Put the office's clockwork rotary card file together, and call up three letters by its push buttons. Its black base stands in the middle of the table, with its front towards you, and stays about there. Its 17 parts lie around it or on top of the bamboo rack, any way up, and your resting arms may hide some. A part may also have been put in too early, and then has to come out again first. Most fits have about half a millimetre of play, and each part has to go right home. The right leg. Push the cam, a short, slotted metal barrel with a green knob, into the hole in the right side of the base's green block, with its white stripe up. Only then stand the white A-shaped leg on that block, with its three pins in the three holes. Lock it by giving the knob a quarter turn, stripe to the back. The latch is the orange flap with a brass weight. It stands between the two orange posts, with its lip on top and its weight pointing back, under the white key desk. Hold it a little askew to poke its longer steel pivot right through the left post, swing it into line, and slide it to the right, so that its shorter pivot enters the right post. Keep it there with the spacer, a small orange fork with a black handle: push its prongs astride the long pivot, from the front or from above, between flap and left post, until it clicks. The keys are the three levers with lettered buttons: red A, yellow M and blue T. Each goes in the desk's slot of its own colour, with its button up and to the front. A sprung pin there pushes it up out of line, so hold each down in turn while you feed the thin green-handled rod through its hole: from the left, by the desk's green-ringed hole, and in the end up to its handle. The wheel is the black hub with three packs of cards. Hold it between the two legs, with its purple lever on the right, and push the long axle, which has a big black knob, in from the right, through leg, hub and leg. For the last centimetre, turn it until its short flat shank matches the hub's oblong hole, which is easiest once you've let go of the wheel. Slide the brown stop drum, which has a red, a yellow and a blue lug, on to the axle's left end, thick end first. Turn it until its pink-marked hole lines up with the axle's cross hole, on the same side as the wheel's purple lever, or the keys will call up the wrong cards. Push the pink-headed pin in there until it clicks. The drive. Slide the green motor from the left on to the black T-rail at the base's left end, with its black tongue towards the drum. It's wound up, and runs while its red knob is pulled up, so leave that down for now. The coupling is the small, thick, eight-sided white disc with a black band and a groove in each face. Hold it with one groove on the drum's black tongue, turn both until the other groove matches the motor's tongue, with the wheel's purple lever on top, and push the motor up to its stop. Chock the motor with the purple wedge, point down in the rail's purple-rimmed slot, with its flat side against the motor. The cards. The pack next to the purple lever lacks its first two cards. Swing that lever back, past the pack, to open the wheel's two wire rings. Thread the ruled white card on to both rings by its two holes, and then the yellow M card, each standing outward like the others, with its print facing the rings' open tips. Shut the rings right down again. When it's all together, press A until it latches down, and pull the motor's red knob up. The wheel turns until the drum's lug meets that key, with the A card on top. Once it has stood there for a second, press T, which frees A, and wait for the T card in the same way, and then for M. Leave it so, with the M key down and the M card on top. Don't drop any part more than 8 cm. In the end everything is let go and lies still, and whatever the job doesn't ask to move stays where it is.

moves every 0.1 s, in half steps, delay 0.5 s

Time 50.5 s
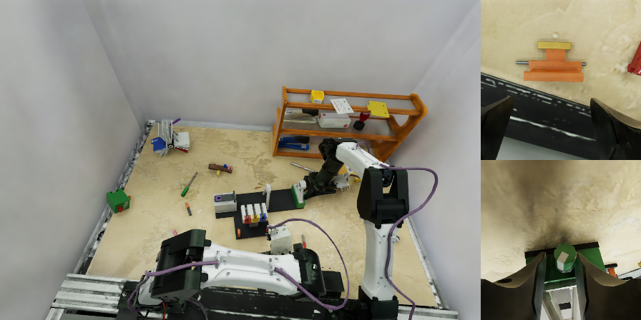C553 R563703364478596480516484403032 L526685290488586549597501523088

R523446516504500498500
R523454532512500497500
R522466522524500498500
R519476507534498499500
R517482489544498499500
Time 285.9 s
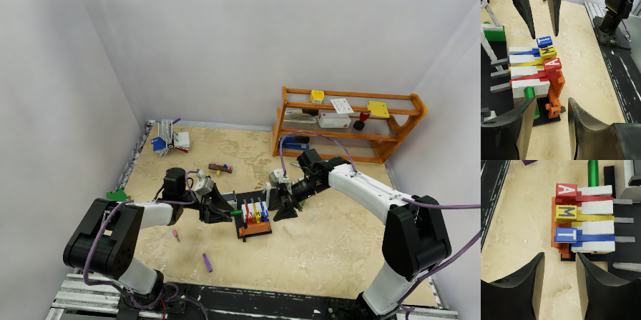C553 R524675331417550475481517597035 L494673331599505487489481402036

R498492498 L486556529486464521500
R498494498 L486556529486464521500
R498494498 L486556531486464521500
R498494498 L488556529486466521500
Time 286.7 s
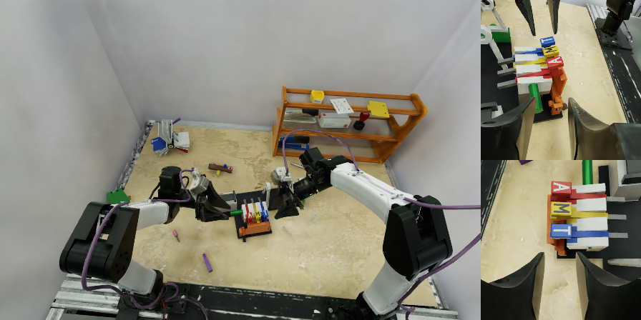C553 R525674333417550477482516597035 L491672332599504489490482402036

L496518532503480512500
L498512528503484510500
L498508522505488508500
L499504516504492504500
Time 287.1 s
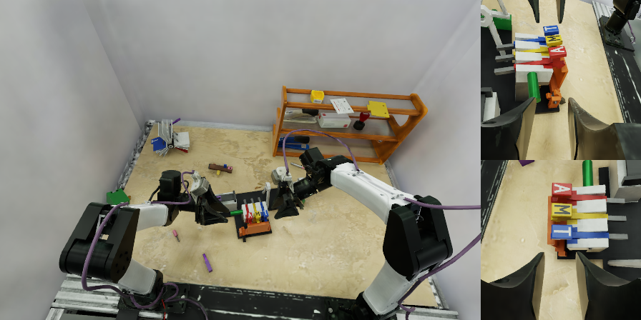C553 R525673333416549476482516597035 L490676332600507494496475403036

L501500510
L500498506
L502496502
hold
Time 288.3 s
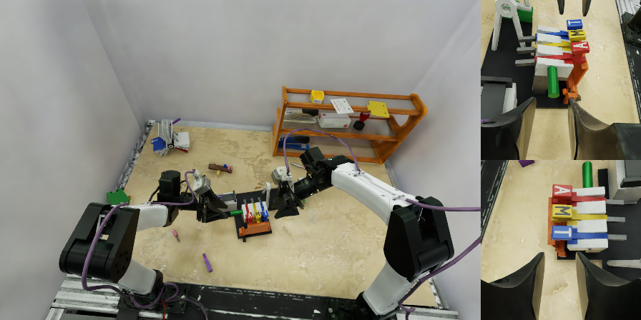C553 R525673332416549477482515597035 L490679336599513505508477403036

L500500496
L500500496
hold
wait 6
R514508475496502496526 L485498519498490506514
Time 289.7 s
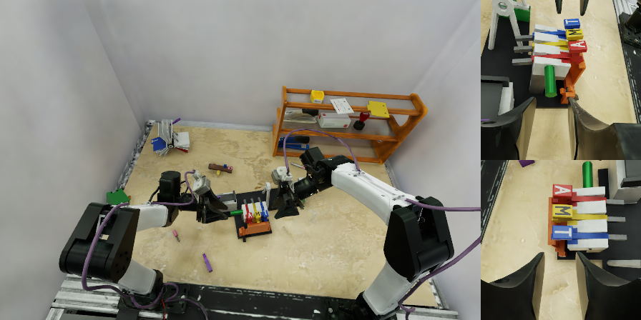C553 R525673332416549477482515597035 L490679336599513504507476403036

R531508508481524483500 L454480576506462520512
R533514514474526480500 L450482576505460518515
R533516514472528476500 L448478580505458518515
R529514516474526478500 L452478576505462516511
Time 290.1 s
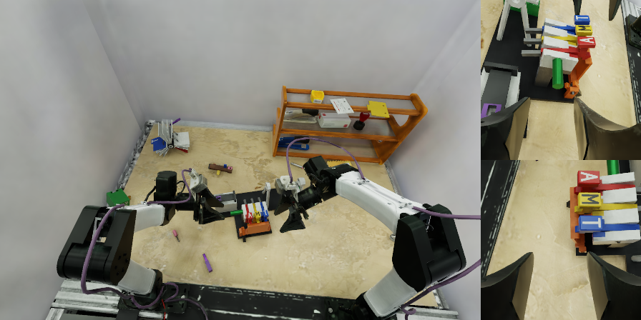C553 R529675324417549475484521596060 L486679338598516510515472405051

R531514518472528476500 L446474582507458514506
R534514521470530474500 L444470587507454512505
R530514522472526476500 L450472578507458510500
R532512526472530476500 L444466587511456509500
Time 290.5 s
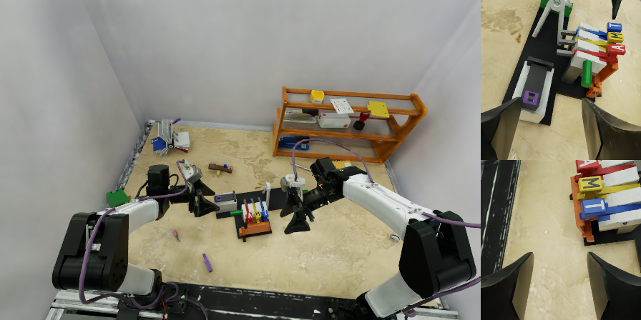C553 R533675324416551480496531595060 L478677348593523528534475409078

R532512530470532476500 L439460595515452509500
R528512526474528478500 L444462587515458507500
R532512530472530478500 L439462591515454507500
R532514530468532476500 L435466595513450507500
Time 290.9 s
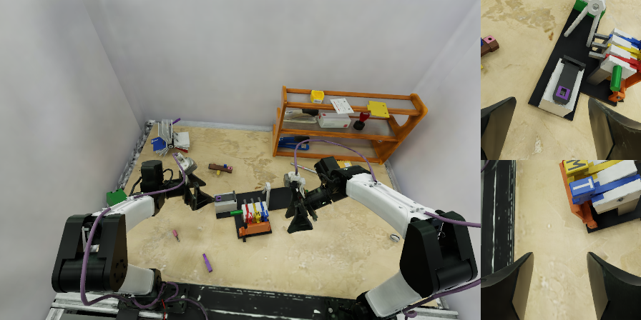C553 R536675325418554483508541591060 L472677355587528541548476416083

R528512526474528478500 L444470585512456505500
R532512528472530478500 L437472589512452505500
R534512525470532476500 L431474594512448505500
R530510526476528480500 L440472583512456505500
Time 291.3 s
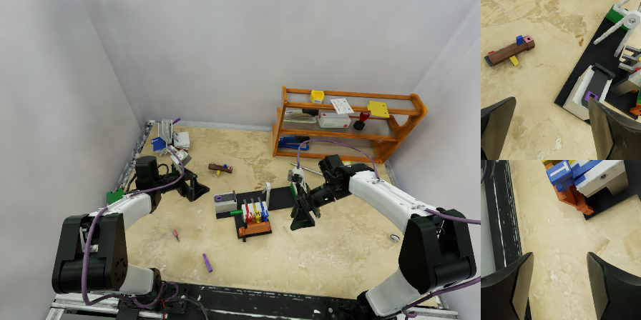C553 R539676327420558486523551583060 L466675364577531556562479425083

R532512528472532478500 L433466589512452505500
R534514527470534478500 L429464594514448505500
R528512526476528480500 L438464583514454505500
R532514530474532480500 L430466588514450505500
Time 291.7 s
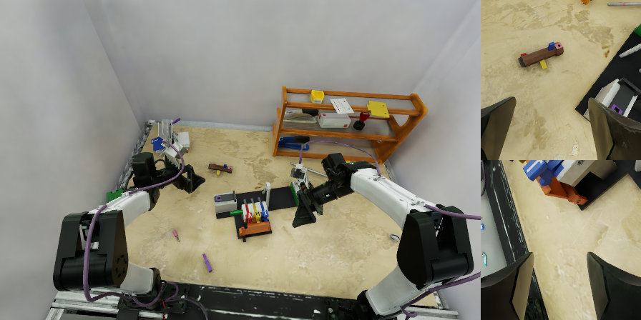C553 R543677329422562489537559572060 L459674372566532568575482436083

R534512527472534478500 L425464590514448505500
R530510528477528482500 L436462579514456503500
R534512529474532480500 L432460583516452505500
R536514529470536480500 L426460586516448505500
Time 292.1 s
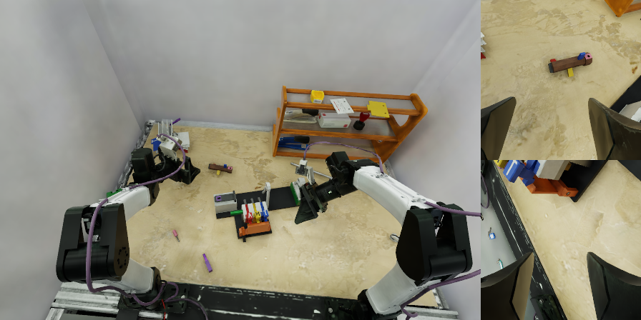C553 R547678331425566492551565556060 L451673382549533580587485453083

R530512524477530482500 L438460577516454505500
R534514525474532480500 L430460582516450505500
R534514525474534480500 L426458582516446505500
R530512526477530482500 L436456577518452503500
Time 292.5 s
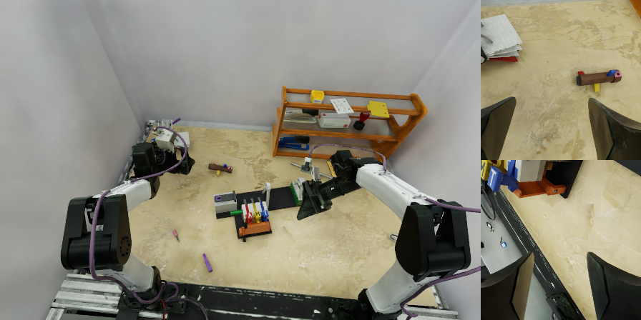C553 R550679333428569494561568541060 L444673389535534587594487468083

R534514527475534482500 L434456581518448505500
R536514529472536480500 L432458581516446505500
R532512526477530482500 L442458575516452505500
R536514527474534480500 L444456579518456503500
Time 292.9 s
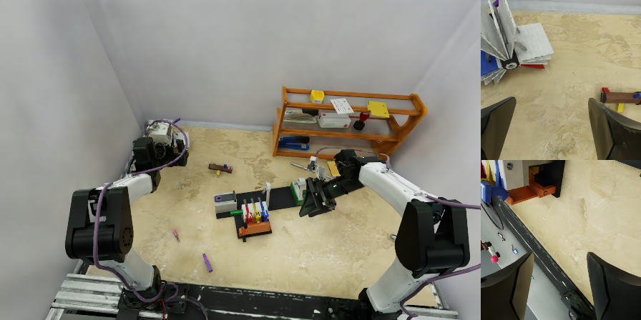C553 R553680335430572496569568523060 L436673397516535592599490486083

R540514527472538480500 L448460576516458503500
R544514531468546478500 L463464563516466501500
R549516532466550479500 L475470542514476501500
R547516533466550479500 L487478519510482499500
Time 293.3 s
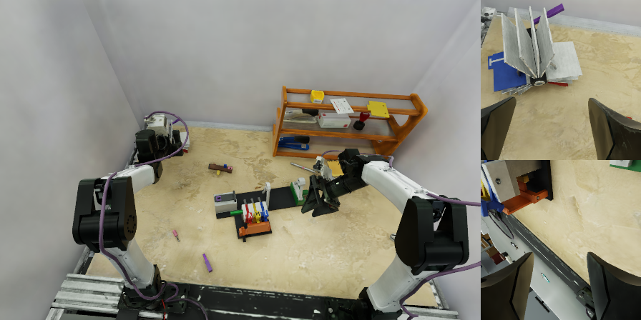C553 R556680337433574498574567507060 L429671406500533594600493503083

R546518531464550479500 L491476515510486499500
R546518531464550479500 L493476515510488499500
R546518531464552479500 L495474516512490499500
R548518530466554479500 L497476516510492499500
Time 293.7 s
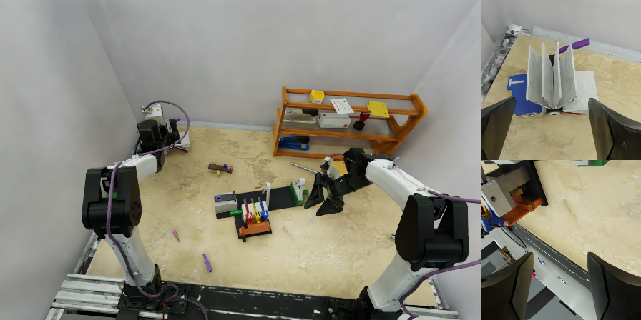C553 R561681340437578501577562483060 L422669415485530594598495517083

R548516530466554477500 L497480512510494499500
R550518530466554479500 L497484508508496499500
R550518530468554478500 L496490504506498500500
R550520528468554478500 L498494502
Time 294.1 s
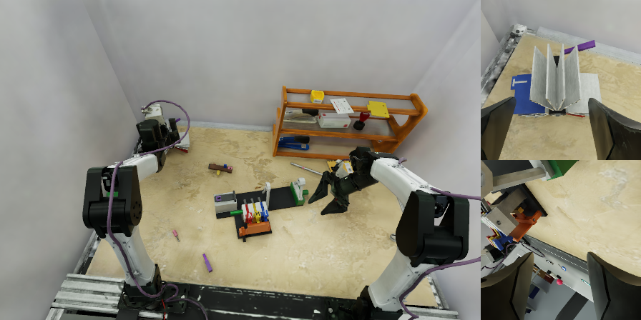C553 R565682343441581502574555460060 L422669415482529594598495520083

R550520528466556479500
R550518530468556478500
R552520530468556478500
R552520526468556480500
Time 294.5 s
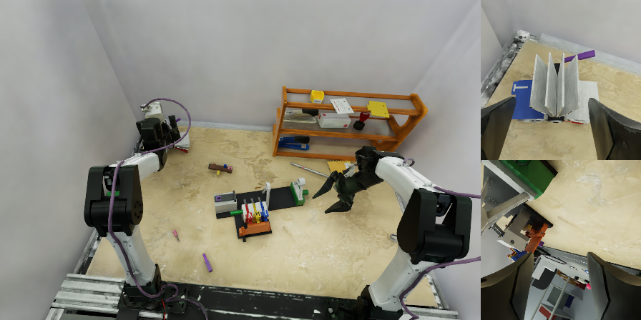C553 R570683346447584504564543436060 L421666417479526594597494523083

R554520526468556480500
R554520526468558480500
R554520526468558478500
R554518526470558478500
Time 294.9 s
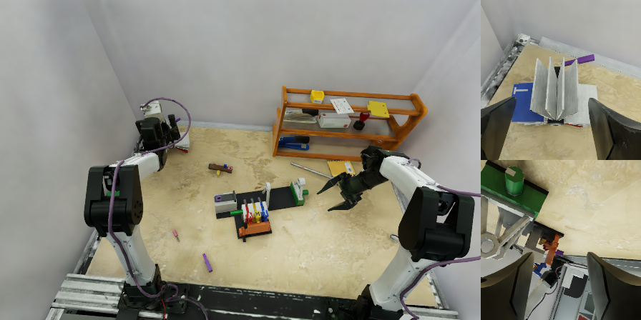C553 R575684349453588505545529415060 L421665417479525595597494523083

R554520524470558478500
R556520524470560480500
R556522524470560480500
R558520524472560480500
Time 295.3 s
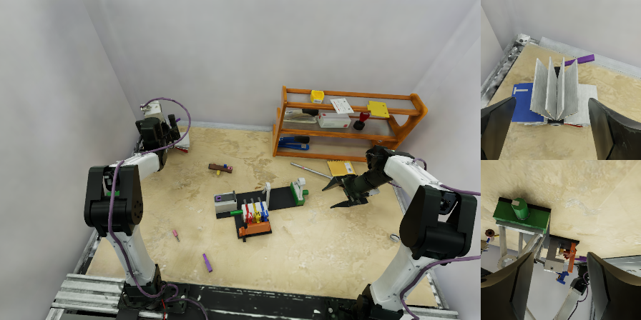C553 R580686352458590506526518405060 L421665417479525595597494523083

R558520522472560480500
R560520521470558480500
R562520523468556480500
R569522541471548482500
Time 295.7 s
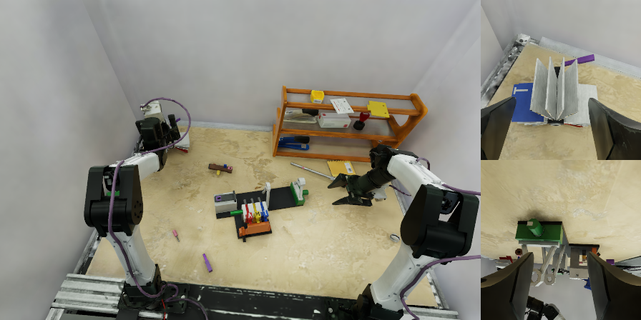C553 R585687355464593506498505400060 L421665417479525595597494523083

R576524552471540484500
R570522549475528486500
R563522543481518487500
R553520532483512487500
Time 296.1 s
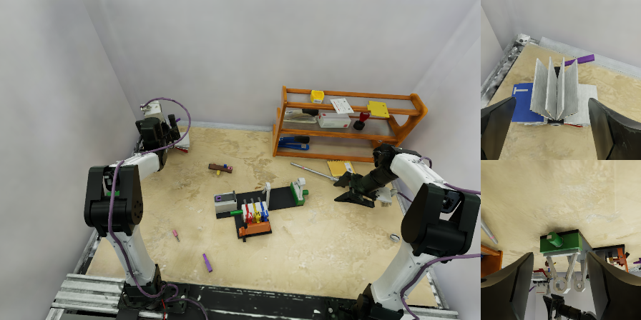C553 R590687359469595505472496404060 L421665417479525595597494523083

R546516531487506489500
R544518529489504489500
R540520519489504491500
R537520509489504491500
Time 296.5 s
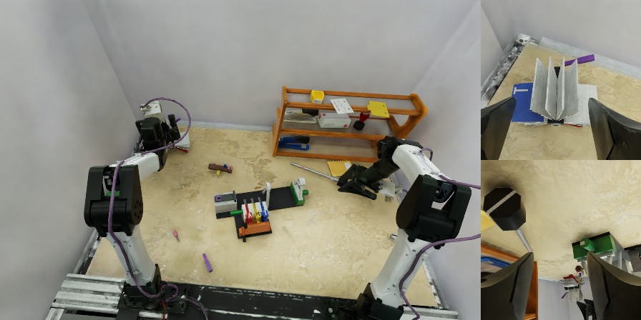C553 R598689369472596503458490410060 L421665417479525595597494523083

R532518504489502491500
R530516504489502489500
R529516506491502489500
R529518508493502488500
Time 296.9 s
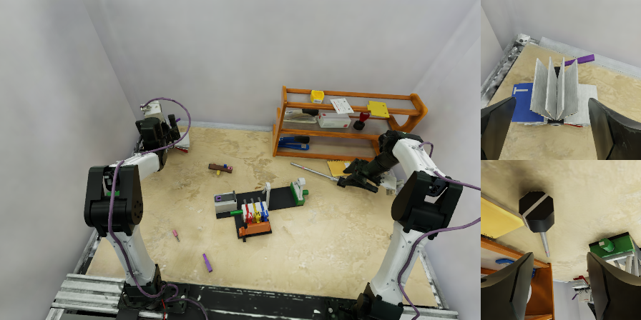C553 R602689375473596504456491411060 L421665417479525595597494523083

R529518506493502488500
R529518506493502488500
R528518502491502489500
R526518496491502491500
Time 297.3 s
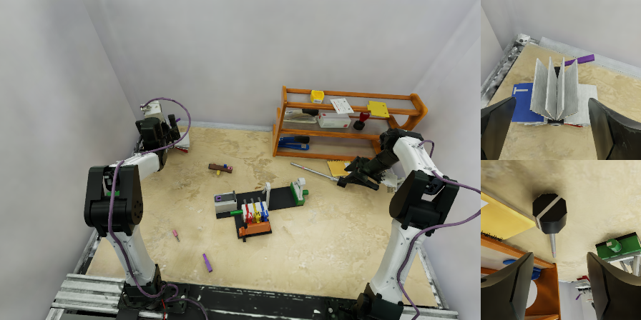C553 R604690378473596504455491411060 L421665417479525595597494523083

R523520492489502491500
R523518490491502491500
R523518490491502491500
R523518492491502491500
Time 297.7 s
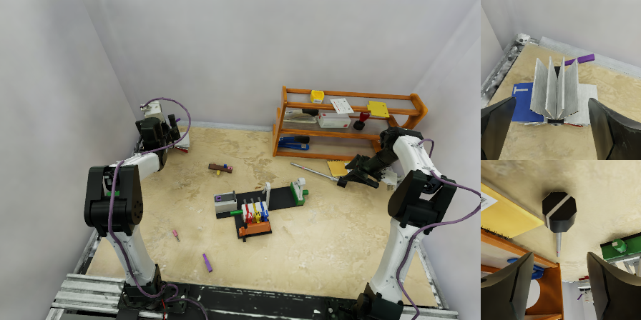C553 R604690380473596505455492411060 L421666417479525594597494523083

R521518492491502491500
R514514495493500492500
R506506496
hold
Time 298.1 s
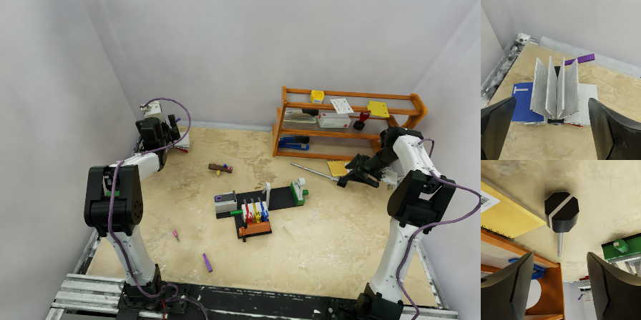C553 R605690380474596505455492411060 L421666417479525594597494523083

R498494502
R498494502
R496496502
R496498502
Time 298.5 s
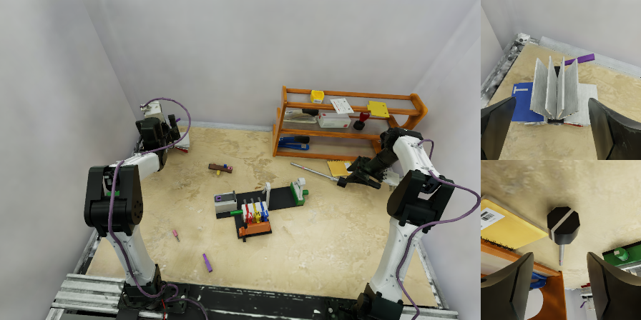C553 R607692379477597501454490412060 L421666417479525594597494523083

R496498500
hold
R500512504499502486500
R502526506498504470500
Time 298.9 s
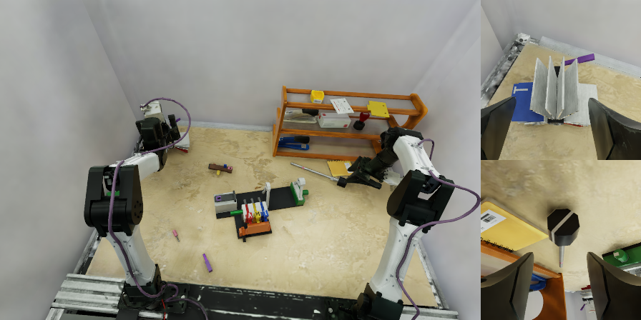C553 R608692379478598501454490412060 L421666417479525594597494523083

R498536504495502458500
R488538503494500454500
R490518507501500460500
R499506508506500469500
R509498507506502477500
R509494507507502481500
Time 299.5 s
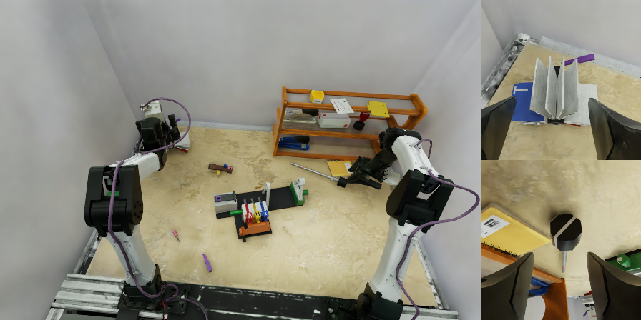C553 R608696379486599498452491413060 L421666417479525594597494523083

R508492505507502485500
R506496502505502490500
R502498500506500494500
R500496502506500494500
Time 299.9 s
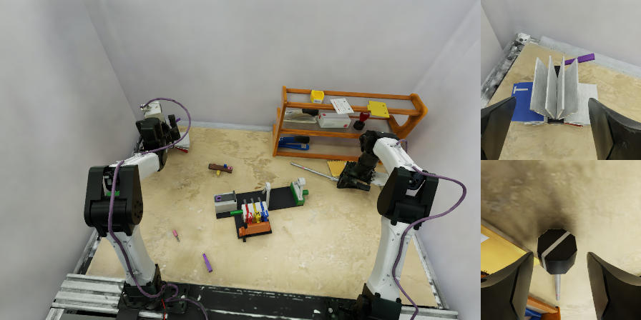C553 R604702379499600494454494411060 L421666417479525594597494523083

R500496500506498496500
R500490500504498496500
R500488500504498496500
R500486500504498496500
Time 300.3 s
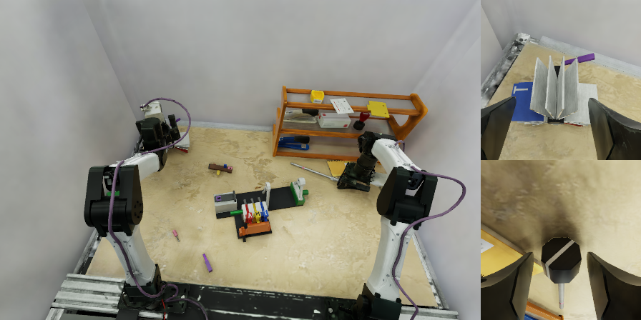C553 R606704379503600494453496412060 L421666417479525594597494523083

R500486500504498496500
R500486500504498496500
R500486500504498496500
R500486500504498496500
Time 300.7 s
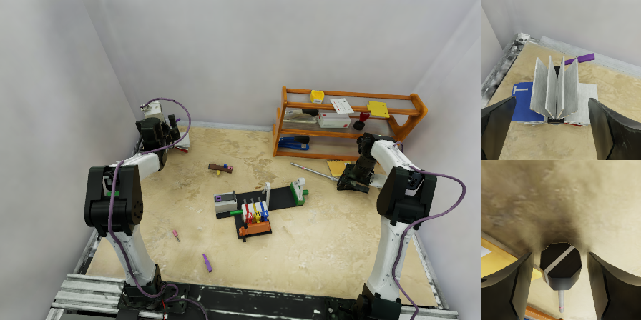C553 R605705379503600494452496412060 L421666417479525594597494523083

R498486500
R498490502
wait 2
R502506500
R500506498
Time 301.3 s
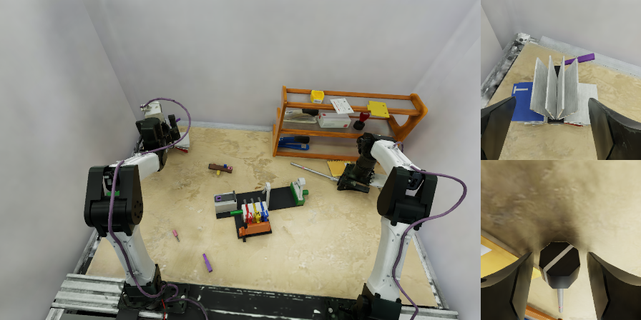C553 R605704378505600494453497412060 L421666417479525594597494523083

R500504498
R500504498
R500504498
R502504498
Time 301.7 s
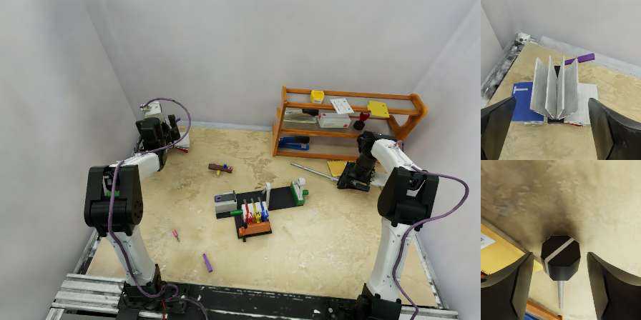C553 R605703379506600496453499412060 L421666417479525594597494523083

R500504498
hold
R500504498500502500462
R500504498500502500462
R500504500500500500473
R502502500500500500486
R500500500500500500486
R500500500500500500486
R500486496498500500490
R499472492496500500490
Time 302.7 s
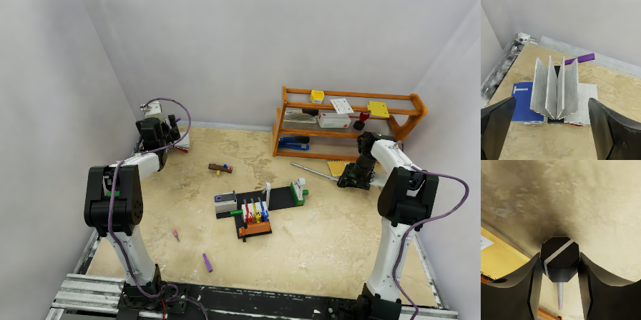C553 R605703379506600496453499412038 L421666417479525594597494523083

R499456492
R499442492
R500430502
R501424514506500500490
R499438512506500500490
R498460506
R496472500
R496474504
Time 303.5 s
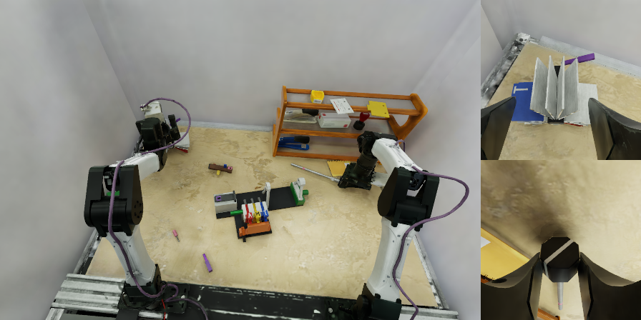C553 R605701377506600493453496412038 L421666417479525594597494523083

R496474506
R499474508
R497476508
R497480508
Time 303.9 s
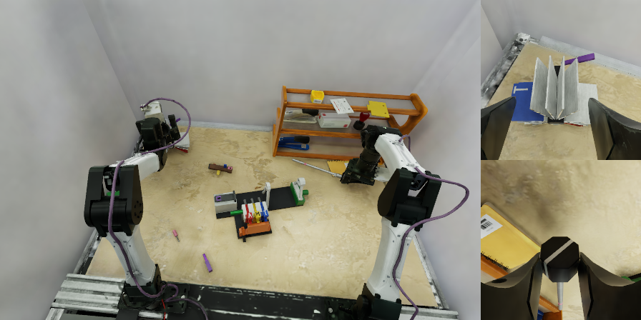C553 R606696378506600494453497412038 L421666417479525594597494523083

R496486504
R496492502
R498494502
R498494502
